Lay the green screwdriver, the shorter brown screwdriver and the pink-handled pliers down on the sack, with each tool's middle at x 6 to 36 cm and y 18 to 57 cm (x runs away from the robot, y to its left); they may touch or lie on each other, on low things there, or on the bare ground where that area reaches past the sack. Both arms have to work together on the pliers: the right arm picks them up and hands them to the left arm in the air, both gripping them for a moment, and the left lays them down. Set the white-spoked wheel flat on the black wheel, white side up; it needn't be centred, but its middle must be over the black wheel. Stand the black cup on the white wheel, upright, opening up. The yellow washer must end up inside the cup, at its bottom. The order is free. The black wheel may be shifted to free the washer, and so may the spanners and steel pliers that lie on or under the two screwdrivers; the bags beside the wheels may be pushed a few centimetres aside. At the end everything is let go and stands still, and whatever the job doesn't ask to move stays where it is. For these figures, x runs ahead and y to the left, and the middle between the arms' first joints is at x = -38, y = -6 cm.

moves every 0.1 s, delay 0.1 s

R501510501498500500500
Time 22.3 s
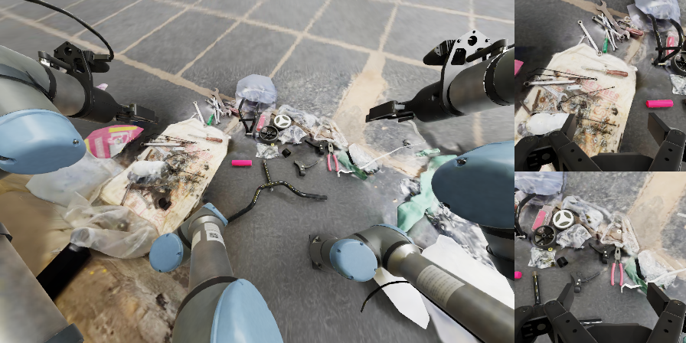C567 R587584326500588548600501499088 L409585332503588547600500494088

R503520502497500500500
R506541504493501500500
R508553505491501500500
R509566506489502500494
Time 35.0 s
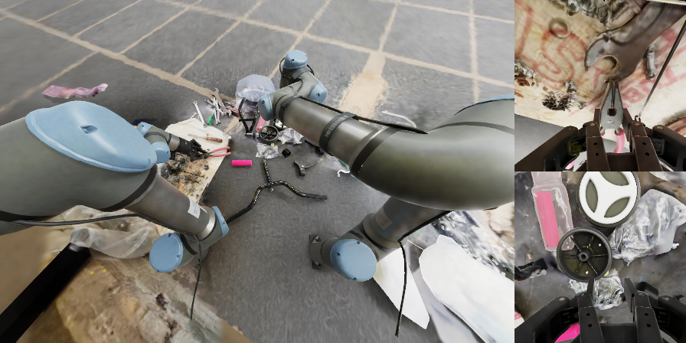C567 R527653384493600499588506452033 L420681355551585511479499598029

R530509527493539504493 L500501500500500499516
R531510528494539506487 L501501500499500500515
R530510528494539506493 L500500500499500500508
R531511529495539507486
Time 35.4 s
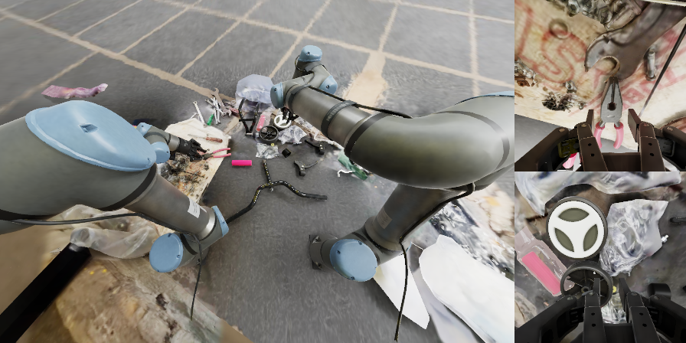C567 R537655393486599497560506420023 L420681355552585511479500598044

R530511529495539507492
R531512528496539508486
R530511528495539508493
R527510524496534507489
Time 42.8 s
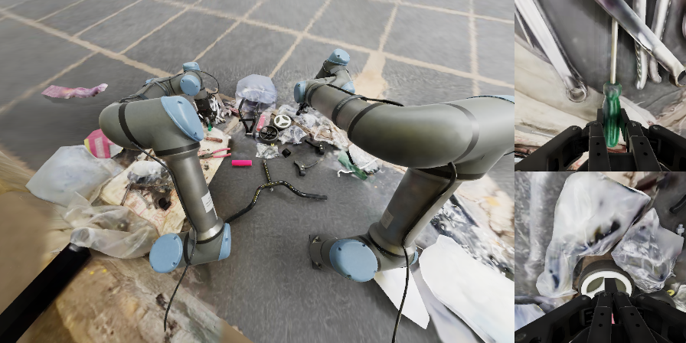C567 R555662409471596505484500401001 L420680407502595469600500508022

hold
hold
hold
hold
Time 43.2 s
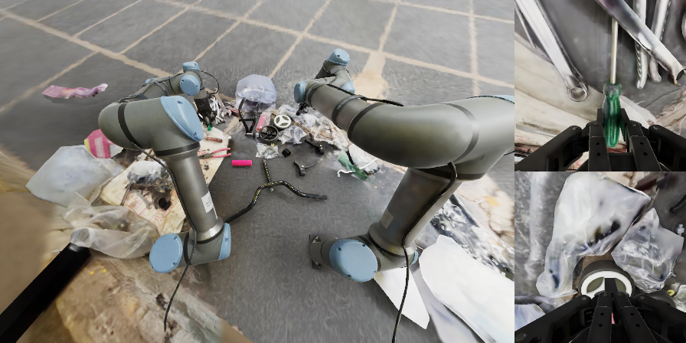C567 R555662409471596505484500401001 L420680407502595469600500508022

hold
L500501500496500499490
L500502499491500499490
L500502500491500499490
L501504499495500500490
L502502493498498500490
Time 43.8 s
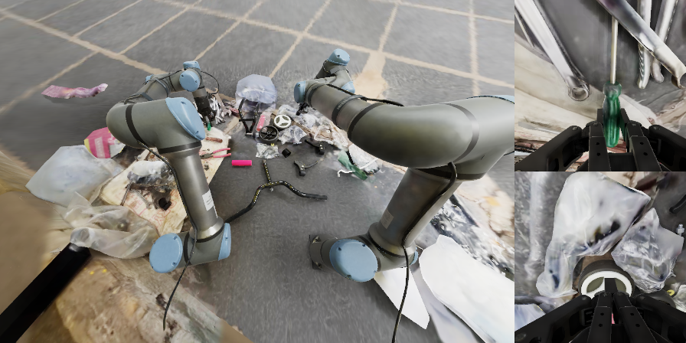C567 R555662409471596505484500401001 L420679407503592461600500508022

L502501487498497500490
L502498481497495499490
L501495481497495499490
L501494482497495499490
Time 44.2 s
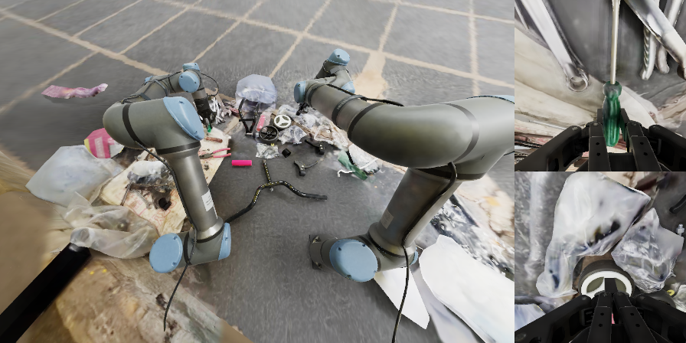C567 R555662409471596505484500401001 L420679401506591459599500513022

L500493482496496500490
L500496489497497500490
L500498495
hold
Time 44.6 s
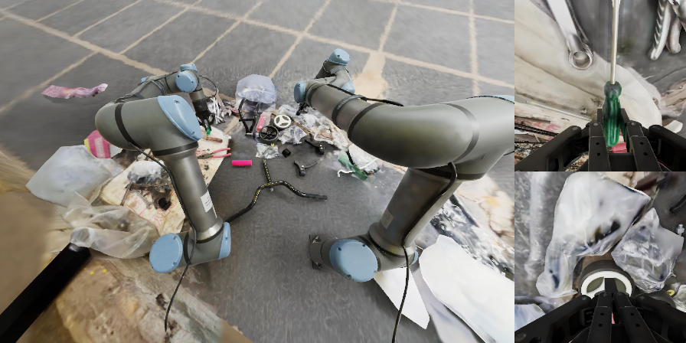C567 R555662409471596505484500401001 L420677397507590456599500517022

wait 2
L497495501506497502490
L494489501512495504490
L480487503514484506490
L468489506512476506490
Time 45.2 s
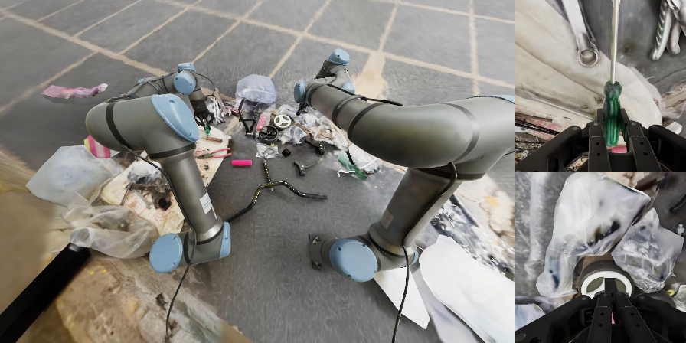C567 R555662409471596505484500401001 L418674397506594467597502523022

L457496508508468504490
L456499508505467503490
L454501509504466502490
L454501509503466502490
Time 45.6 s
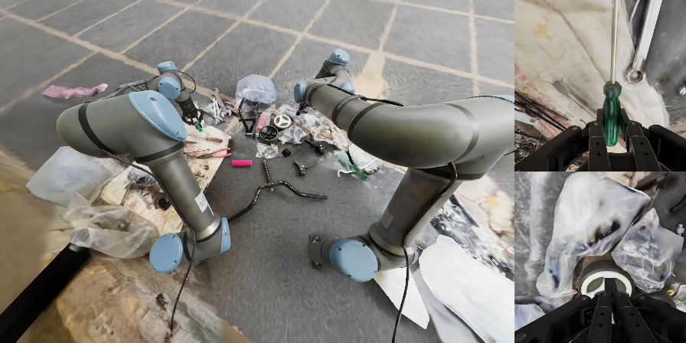C567 R555662409471596505484500401001 L404673400512597477583503556022

L454502509504466502490
L455501509503466502490
L459511508503469501490
L464519507503473501490
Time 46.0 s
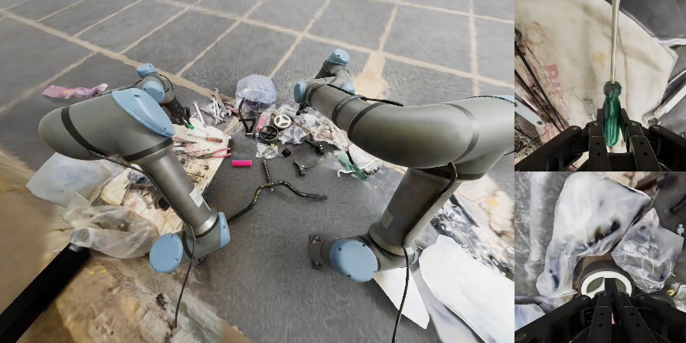C567 R555662409471596505484500401001 L386673404517598489548501588022

L479527503502484500490
L491527501500493500490
L500518499
L500509500
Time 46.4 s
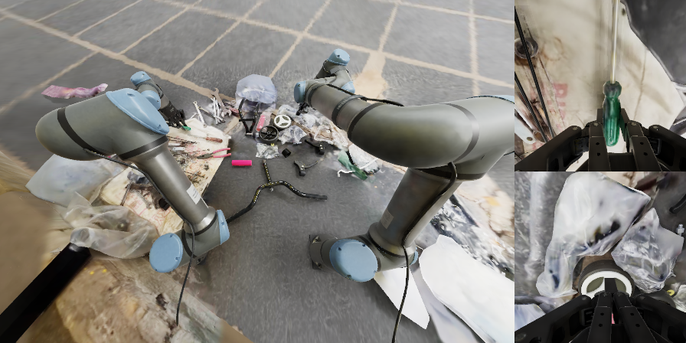C567 R555662409471596505484500401001 L380681405518598494535500594022

L500502499500500500518
L500502499500500500518
L500502499500500500518
L500501500500500500510
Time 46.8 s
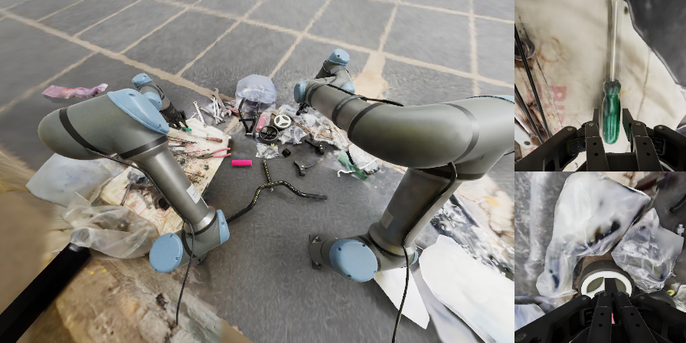C567 R555662409471596505484500401001 L380682405518598494535500594036

hold
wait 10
L503486502
L505472504
L528470514502502498500
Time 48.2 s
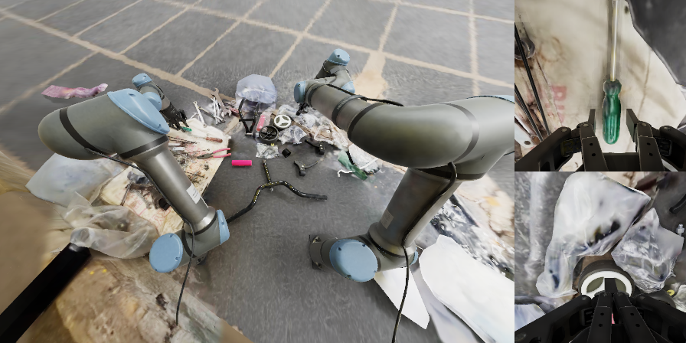C567 R555662409471596505484500401001 L381679405519598493535500594040

L549477524504504496500
L567487530505505495500
L566489530504505495500
L567493528504504494500
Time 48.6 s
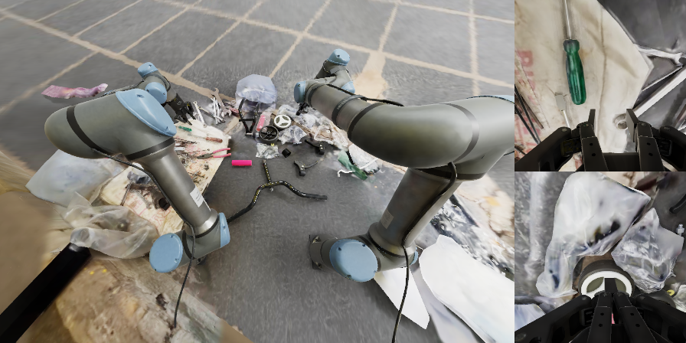C567 R555662409471596505484500401001 L397673413523597496539495592040

L567493529504505494500
L567493529504504494500
L567492530504505495500
L567492528503504494500
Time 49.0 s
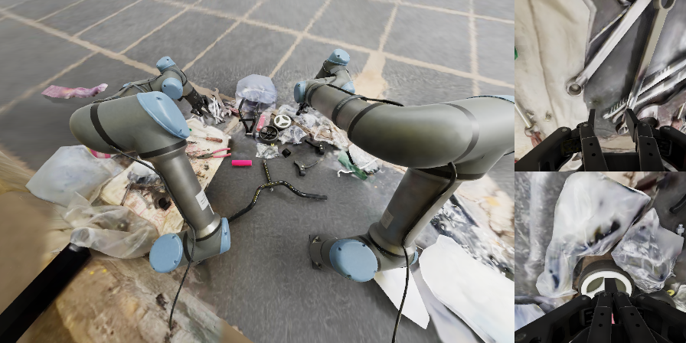C567 R555662409471596505484500401001 L424671424530595500543486589040

L567492528504505495500
L566493528504505495500
L565493528504505495500
L554494524503504495500
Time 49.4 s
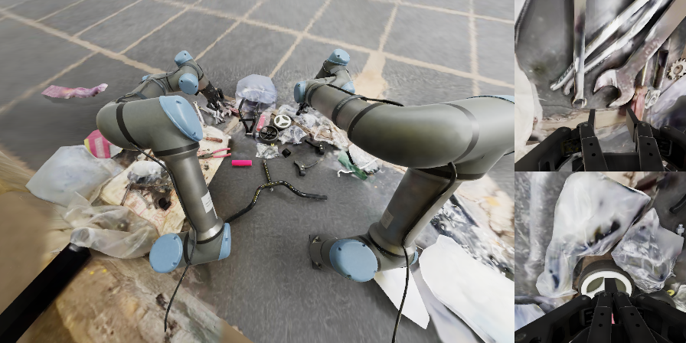C567 R555662409471596505484500401001 L448668434537593502548479585040

L544495518502503496500
L523497509
L511498504
hold
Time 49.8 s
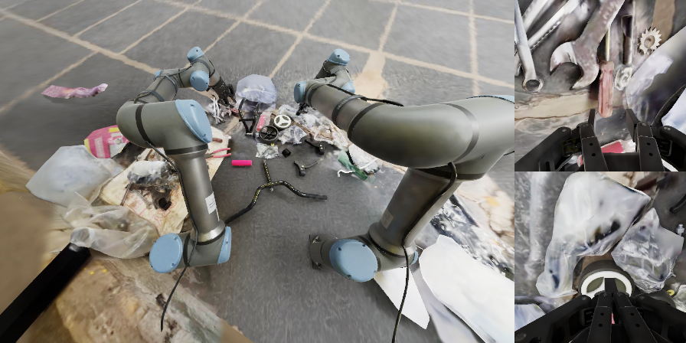C567 R555662409471596505484500401001 L459667438540592503549476584040

hold
L503511501
L505523501500502500500
L508533501
L508533501
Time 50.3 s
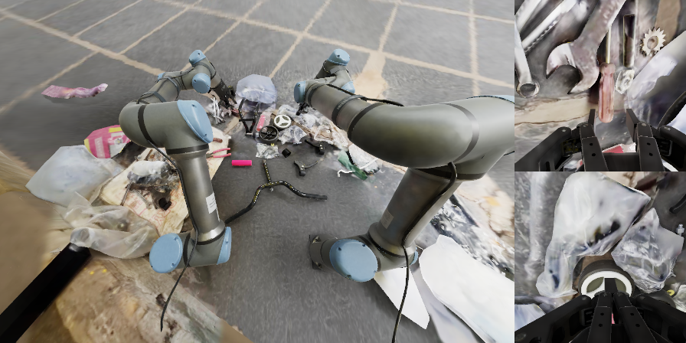C567 R555662409471596505484500401001 L459672439540592503550476583040

L507528501
L505522501
L503512500500500500460
L501506500500500500460
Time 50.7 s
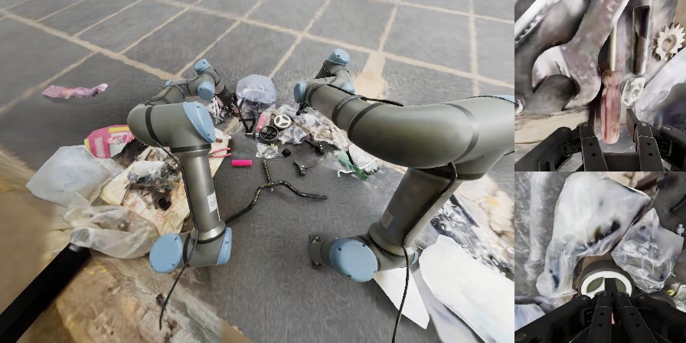C567 R555662409472596505484500401001 L462681439540592502551476583039

L501501499500500500462
L501500499500501500474
L501500499500501500474
L501500499500500500474
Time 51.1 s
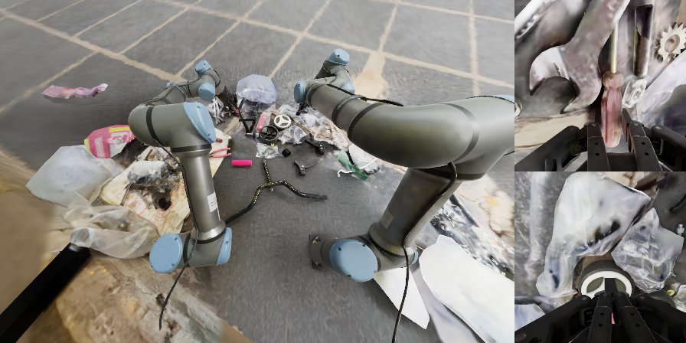C567 R555662409472596505484500401001 L462681439540592502551476582026

hold
hold
hold
hold
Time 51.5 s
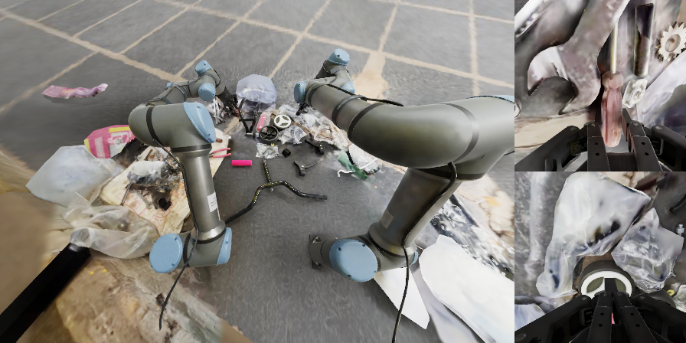C567 R555662409471596505484500401001 L462682439540592503551476583026

L500495493499505496490
L500491487497509492490
L500485480496514487490
L499481479496515486490
L499481477496517484490
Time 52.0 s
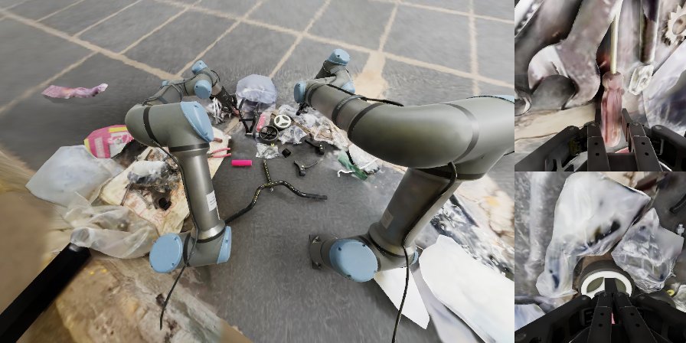C567 R555662409472596505484500401001 L462678433551586492558472576026

L500481477496517484490
L500484478496515485490
L499485479496514487490
L499491488498508492490
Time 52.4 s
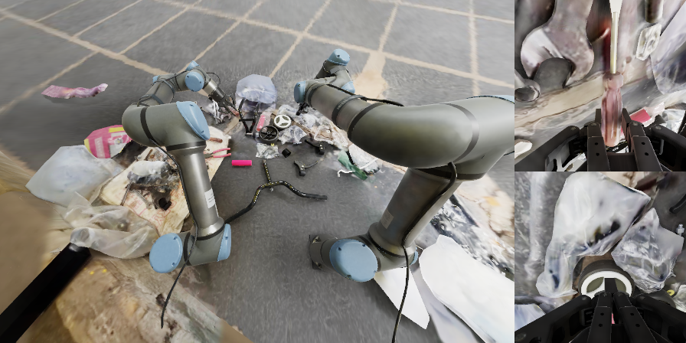C567 R555662409472596505484500401001 L462672426562575478566466567026

L499496496500504497490
hold
L498498500
L499497500
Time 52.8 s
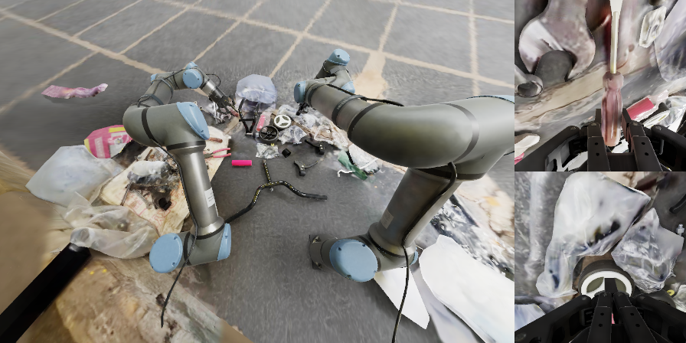C567 R555662409472596505484500401001 L462672424564572474568463564026

L499497500
L499498501
L499498501
hold
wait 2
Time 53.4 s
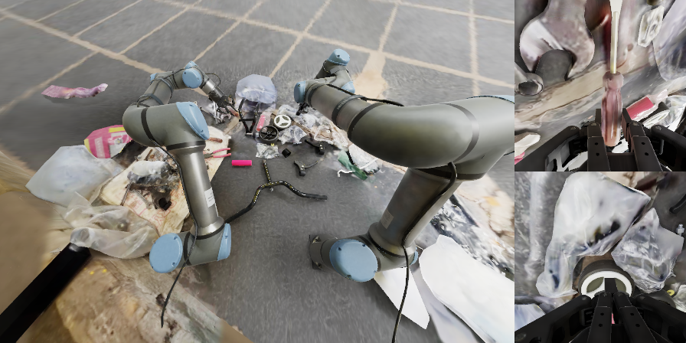C567 R555662409472596505484500401001 L462671424564572474568463564026

L498496497505497505490
L495492494510494510490
L483490484512486518490
L474491478510481521490
L460499468501475522490
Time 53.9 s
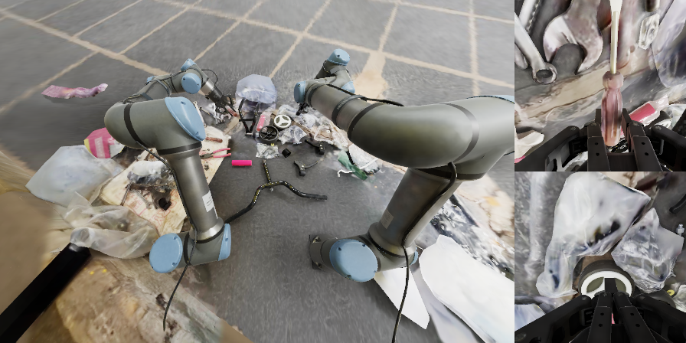C567 R555662409472596505484500401001 L457668419552585492565467569026

L452505465494472519490
L446512462488469517490
L446512462488469517490
L452519466489472516490
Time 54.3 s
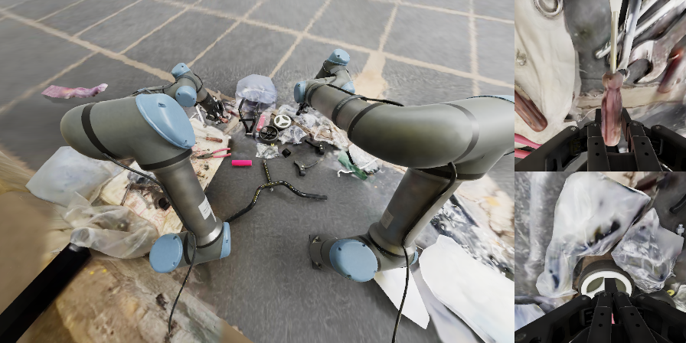C567 R555662409472596505484500401001 L438671407532595498541488590026

L458525470491476514490
L475529482495486508490
L488527492497493503490
L499518499
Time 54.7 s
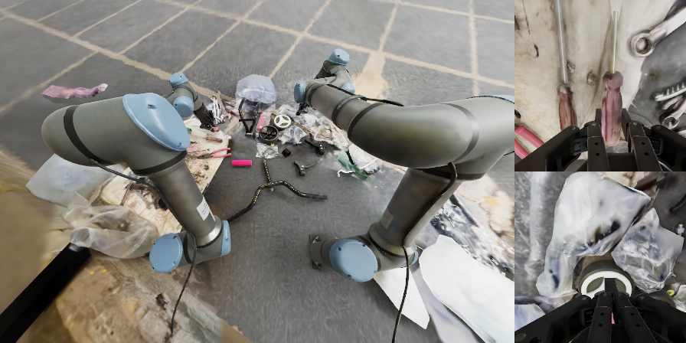C567 R555662409472596505484500401001 L428678399520598496522499598026

L500511499
L501503499500500500516
L501503499500500500516
L501503499500500500516
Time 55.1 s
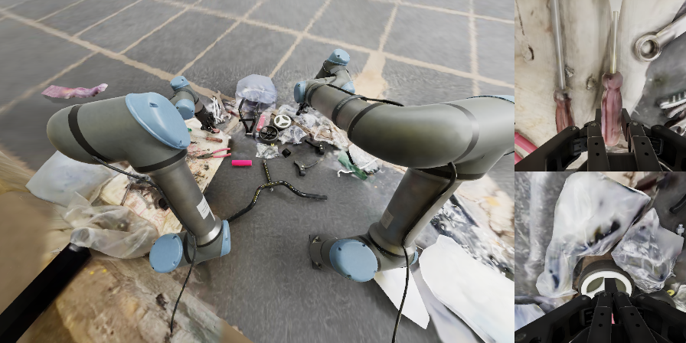C567 R555662409472596505484500401001 L427681399521598496521500598034

L501502500500500500509
L500501500
hold
hold
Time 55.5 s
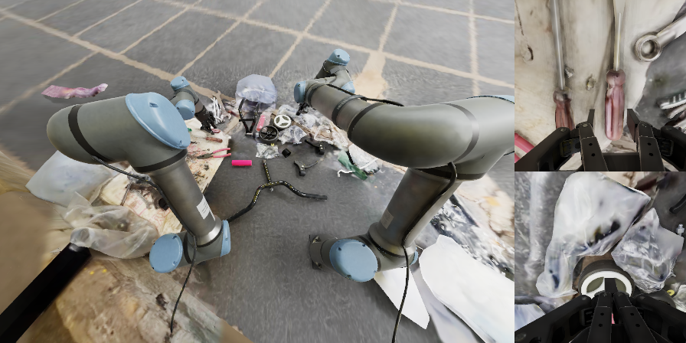C567 R555662409472596505484500401001 L427682399521598496521500598042

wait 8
L502485500500502500500
L503469501500504501500
L519453504502517503494
L533449506505528505494
L546449507506537506490
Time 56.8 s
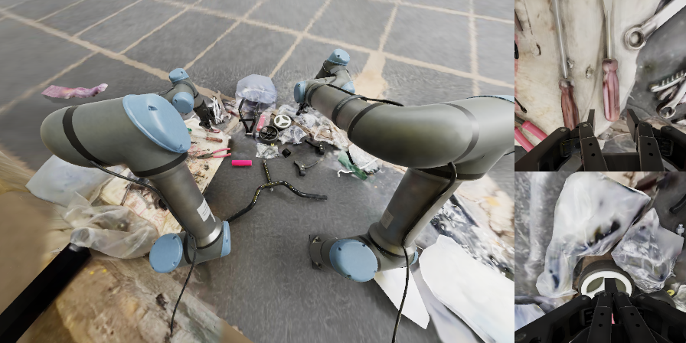C567 R555662409472596505484500401001 L433670400517598494538499593036

L546450507506537507495
L547451508506537507491
L547452507506537507500
L547457507506537505493
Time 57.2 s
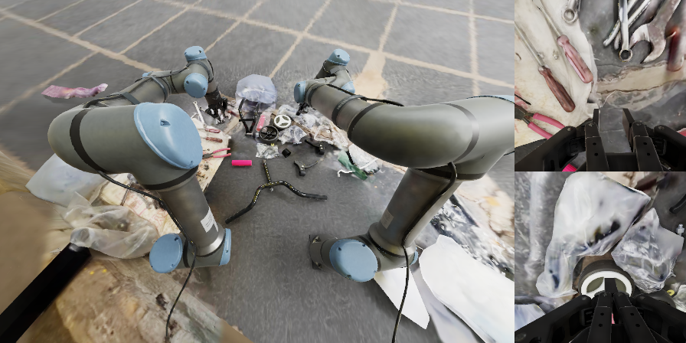C567 R555662409472596505484500401001 L450653402506600496575498566027

L547463507505538504500
L547473507504538503500
L547480507503538502500
L546490507503537501500
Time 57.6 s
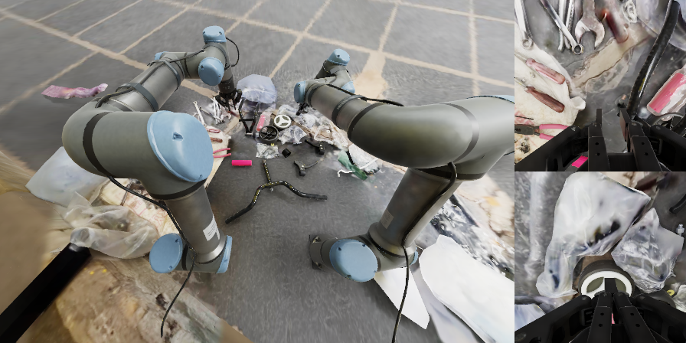C567 R555662409472596505484500401001 L467642404501600500597499523024

L546493507502538500500
L546497507502538500500
L546498507501538500500
L546500507501538499500
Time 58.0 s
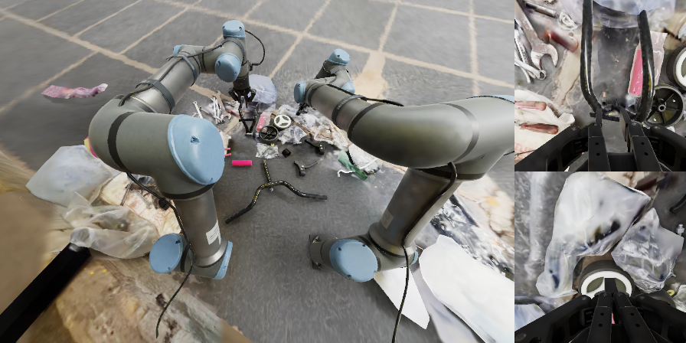C567 R555662409472596505484500401001 L483641406501600502597499476024

L546500507501538499500
L546500507501538499500
L546499507501538499500
L544502507501538499500
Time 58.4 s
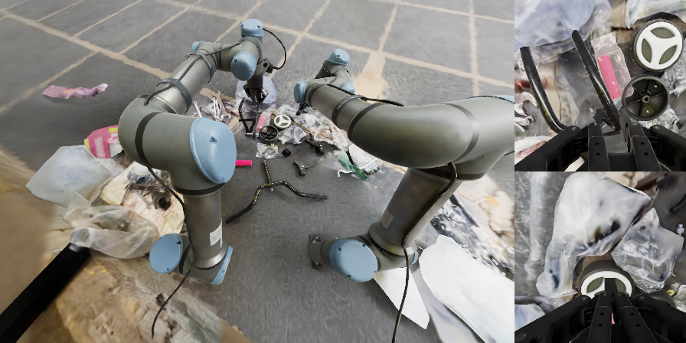C567 R555662409472596505484500401001 L500641409503600502575499434024

L542506507502539499500
L536516506502538499500
L532523507502538498500
R499507502500498500500 L521541507501537497500
